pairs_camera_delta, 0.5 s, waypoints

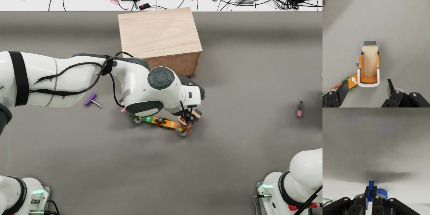R 828 113 1065, 2 97 25, 100 -3 3, 9. L 91 32 932, 27 32 91, 70 59 -41, 70. Camera 1028, 2 -40 -92

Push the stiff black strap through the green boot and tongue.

R: position x=-17 y=-15 z=-36 rotation rx=-0.2 ry=-3.0 rz=-0.9 grip=-9 | L: position x=-86 y=-23 z=-26 rotation rx=-5.0 ry=+2.2 rz=-1.5 grip=+1
